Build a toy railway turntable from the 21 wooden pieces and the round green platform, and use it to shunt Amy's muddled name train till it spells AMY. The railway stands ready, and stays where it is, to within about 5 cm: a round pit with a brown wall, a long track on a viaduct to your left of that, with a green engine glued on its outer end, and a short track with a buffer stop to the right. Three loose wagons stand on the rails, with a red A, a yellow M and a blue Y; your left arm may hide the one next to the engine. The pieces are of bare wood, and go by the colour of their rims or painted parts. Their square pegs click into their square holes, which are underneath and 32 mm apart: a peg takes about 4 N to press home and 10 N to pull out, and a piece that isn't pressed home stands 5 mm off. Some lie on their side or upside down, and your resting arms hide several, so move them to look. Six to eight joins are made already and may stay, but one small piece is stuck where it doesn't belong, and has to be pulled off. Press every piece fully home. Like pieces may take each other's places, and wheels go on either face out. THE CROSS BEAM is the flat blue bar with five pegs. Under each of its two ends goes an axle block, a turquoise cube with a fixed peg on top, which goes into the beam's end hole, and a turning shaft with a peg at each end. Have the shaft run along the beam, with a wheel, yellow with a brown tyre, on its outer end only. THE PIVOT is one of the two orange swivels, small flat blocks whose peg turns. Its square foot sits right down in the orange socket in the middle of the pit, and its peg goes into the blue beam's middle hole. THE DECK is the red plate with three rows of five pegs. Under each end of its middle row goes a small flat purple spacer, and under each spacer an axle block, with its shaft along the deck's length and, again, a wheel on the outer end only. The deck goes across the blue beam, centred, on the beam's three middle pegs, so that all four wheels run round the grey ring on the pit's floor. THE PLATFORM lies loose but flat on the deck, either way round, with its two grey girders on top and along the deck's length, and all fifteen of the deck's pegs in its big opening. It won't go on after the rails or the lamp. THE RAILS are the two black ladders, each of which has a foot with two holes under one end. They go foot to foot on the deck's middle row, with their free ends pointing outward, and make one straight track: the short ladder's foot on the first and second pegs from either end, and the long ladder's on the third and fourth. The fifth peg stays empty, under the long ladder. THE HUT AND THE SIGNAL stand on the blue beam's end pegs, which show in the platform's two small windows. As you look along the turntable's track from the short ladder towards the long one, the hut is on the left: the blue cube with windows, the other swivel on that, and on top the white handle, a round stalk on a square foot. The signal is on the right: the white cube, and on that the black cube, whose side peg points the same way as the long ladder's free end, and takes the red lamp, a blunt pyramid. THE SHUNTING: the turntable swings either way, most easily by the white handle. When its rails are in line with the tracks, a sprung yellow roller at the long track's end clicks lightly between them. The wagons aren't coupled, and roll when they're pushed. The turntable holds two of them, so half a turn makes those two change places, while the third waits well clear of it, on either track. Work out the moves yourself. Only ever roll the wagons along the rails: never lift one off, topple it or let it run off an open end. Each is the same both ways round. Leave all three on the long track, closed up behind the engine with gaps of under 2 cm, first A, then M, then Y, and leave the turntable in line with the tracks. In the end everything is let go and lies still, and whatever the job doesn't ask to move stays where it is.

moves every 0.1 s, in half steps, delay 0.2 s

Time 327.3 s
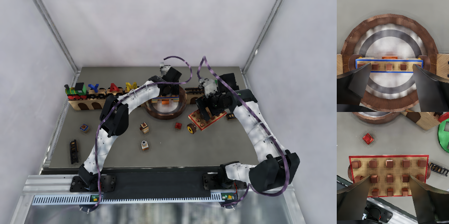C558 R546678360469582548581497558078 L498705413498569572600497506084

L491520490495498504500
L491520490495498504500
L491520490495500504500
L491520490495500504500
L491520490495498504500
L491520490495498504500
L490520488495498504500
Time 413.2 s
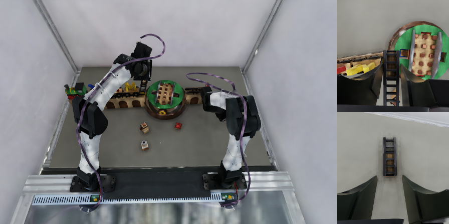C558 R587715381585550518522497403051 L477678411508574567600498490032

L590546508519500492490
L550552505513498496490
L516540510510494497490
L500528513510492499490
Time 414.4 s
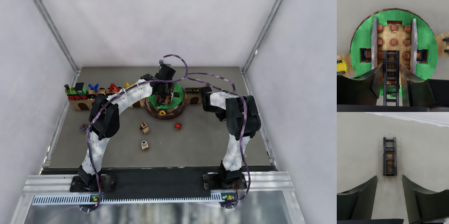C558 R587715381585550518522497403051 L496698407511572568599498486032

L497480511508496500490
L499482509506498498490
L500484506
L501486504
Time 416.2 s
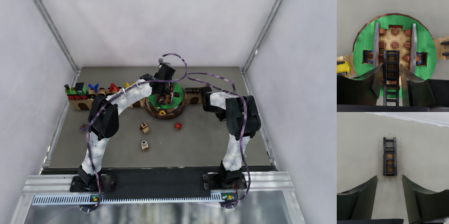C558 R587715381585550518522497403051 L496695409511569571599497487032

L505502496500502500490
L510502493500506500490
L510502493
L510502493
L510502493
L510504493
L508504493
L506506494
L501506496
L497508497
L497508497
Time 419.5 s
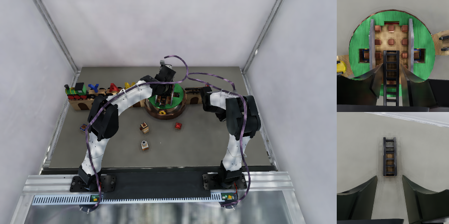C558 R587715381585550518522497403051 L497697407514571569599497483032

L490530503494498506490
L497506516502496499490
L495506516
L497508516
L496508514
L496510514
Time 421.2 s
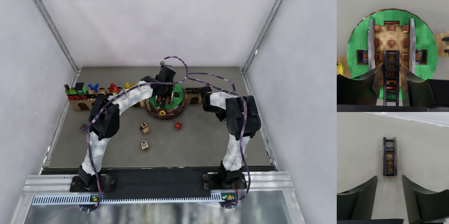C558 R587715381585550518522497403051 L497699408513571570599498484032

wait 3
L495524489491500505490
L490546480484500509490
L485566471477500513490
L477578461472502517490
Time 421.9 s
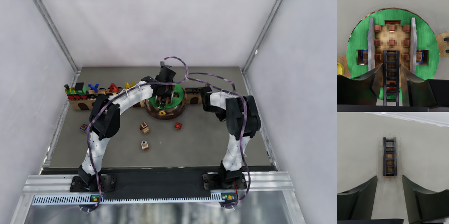C558 R587715381585550518522497403051 L497700408513571569599498484032

L477578461471502515490
L477576461473502515490
L485552473482502510490
L491528486489500505490
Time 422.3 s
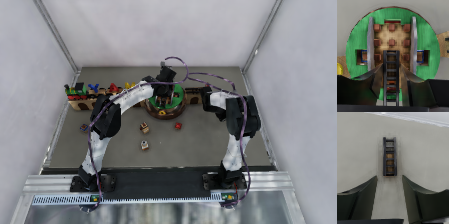C558 R587715381585550518522497403051 L497700408512572569599498484032

L496512493494500502490
L500498500499500498490
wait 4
L491538484487500506490
L482576468476502512490
L470604451466502519490
L461632435455504524490
L449656415447504531490
L437680398436506537490
L438672400438506538490
L438668400440506535490
L458616433460504525490
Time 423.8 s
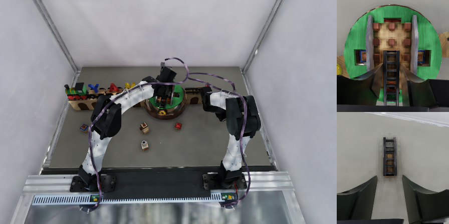C558 R587715381585550518522497403051 L497702408512572568599499485032

L479566467479502513490
L489530485491500505490
L501496502501500497490
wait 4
L500500500500500500514
L499500498500500500507
L499502496498500501507
L498504494
L497486482497500503500
L494468473495500504500
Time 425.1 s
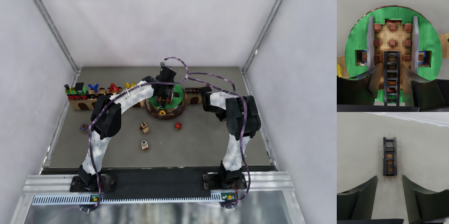C558 R587715381585550518522497403051 L496701408511572568599498485039

L493452464495500504500
L492434461495502504500
L499404456500510500500
L507378450503518497500
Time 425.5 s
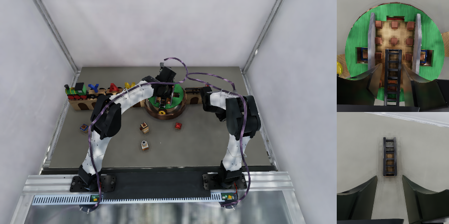C558 R587715381585550518522497403051 L495702407510574566599499486039

L482360428508544487500
L458354406511568480500
L420386383517582480507
L402410388525584478507
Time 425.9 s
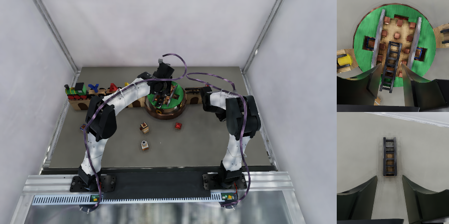C558 R587715381585550518522497403051 L492690398520574564597495475039

L408462392536580481511
L428498390542582481506
L456540386547580483505
L473554387553578483500
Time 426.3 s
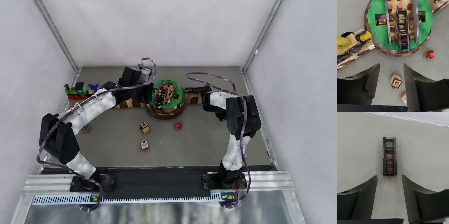C558 R587715381585550518522497403051 L470684380545566560585490448051

L490562400552566484500
L500564412546556486500
L519548446531540491500
L528538475517526495500
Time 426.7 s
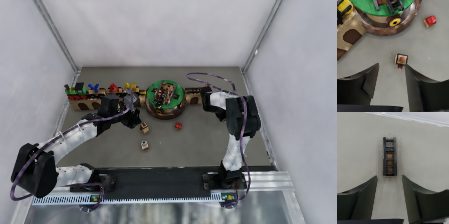C558 R587715381585550518522497403051 L462700360563555554567495426051

L530508497511518496500
L526498502510514497500
L522494495508514498500
L520496492506514498500
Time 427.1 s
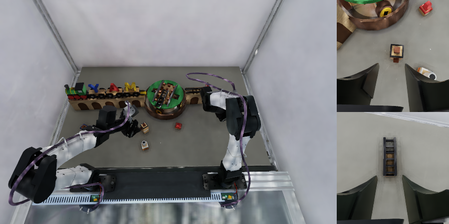C558 R587715381585550518522497403051 L463705359567552553563497423051

L519498488504514499500
L519500486502514499500
L515502487502512499500
L510502491500508500500
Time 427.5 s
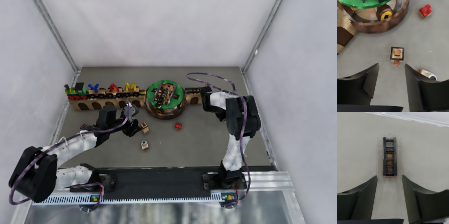C558 R587715381585550518522497403051 L464704359569550553561499421051

L505504494
hold
hold
hold
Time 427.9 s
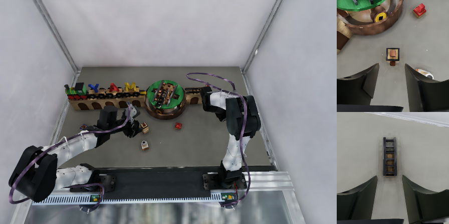C558 R587715381585550518522497403051 L466705357571550550558499419051

hold
R506504506
R515506514503498501500
R524510516
R531516513
R531520507
R527526500
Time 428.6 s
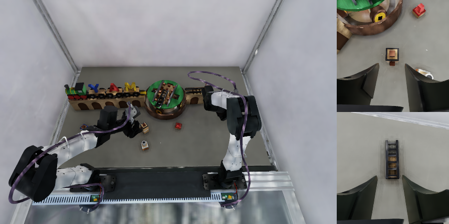C558 R590715383585550519522499402051 L466705357571550550558499419051

R516522499
R512522498
R511524496
R513526494
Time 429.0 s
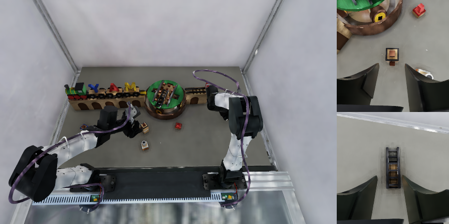C558 R594716384585549519522500402051 L466705357571550550558499419051

R514528491495498504500
R512528492
R510528493495498504500
R507528489495500504500
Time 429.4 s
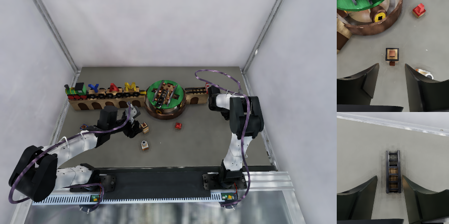C558 R596717385585548519522500402051 L466705357571550550558499419051

R502524487495500504500
R498522488495500504494
R498520488495500504494
R498520488495500504495
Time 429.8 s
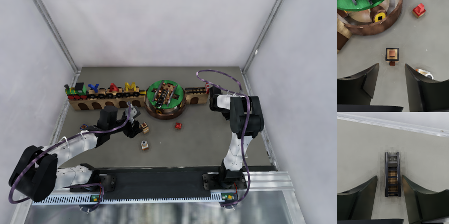C558 R597718384586548518522499402050 L466705357571550550558499419051

R498520488495498504500
R498518488495498504500
R496516489
R498510494499500503494
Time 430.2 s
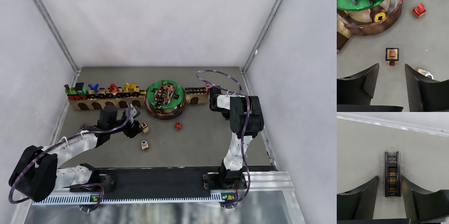C558 R597719384585549518522498402046 L466705357571550550558499419051

R499506498501500502494
R500504500501500502495
hold
hold
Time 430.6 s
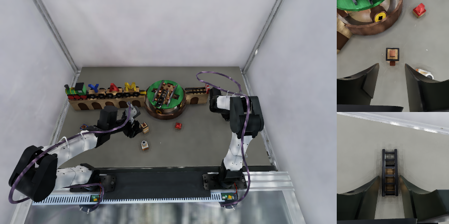C558 R597720383585550518522497403040 L466705357571550550558499419051

hold
R500498500500500500477
R500498500500500500477
R500498500500500500483
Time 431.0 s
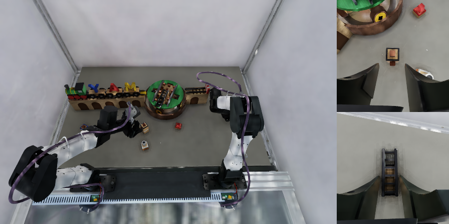C558 R597721383585550518522497403035 L466705357571550550558499419051

R500498500500500500487
R500498500500500500487
R500498500500500500487
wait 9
R501482491496500499490
R501468483489500499490
R497436490487498498490
R494406502487496500490
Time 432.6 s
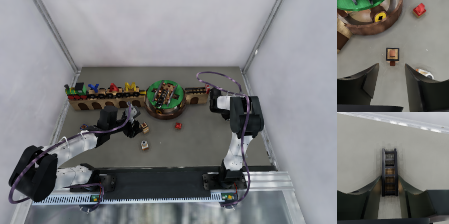C558 R597720382585551517522496403031 L466705357571550550558499419051

R472370546496488501490
R454350573501480502490
R426352592501470504490
R401364598499462504490
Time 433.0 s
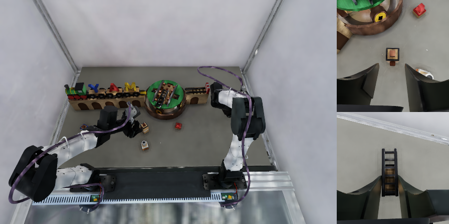C558 R596707386584552517524491403031 L466705357571550550558499419051

R380386594497456503490
R372408592492454502490
R361432585490450501490
R352438582492448500490
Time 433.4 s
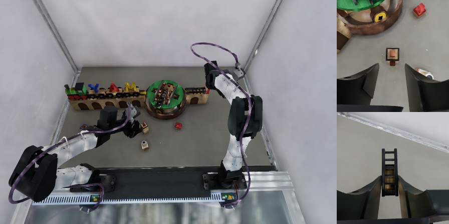C558 R580685403578552536543498410031 L466705357571550550558499419051

R340446573496446499490
R331448569500446500490
R320460562502444499490
R315470558504444499490
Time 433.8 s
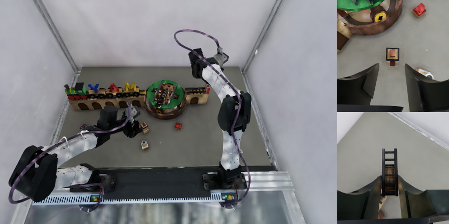C558 R557676416566553554564497423031 L466705357571550550558499419051

R310482549506444500490
R305488548511446503490
R306506542516448505490
R307518539521452506490
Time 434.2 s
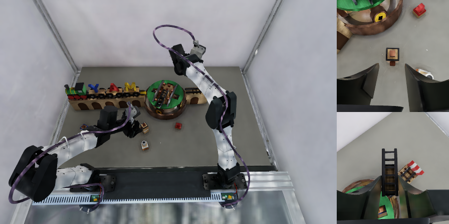C558 R530675422549553569583496444031 L466705357571550550558499419051

R347540527519462507490
R385558521517474507490
R435570512510486505490
R468566510508494506490
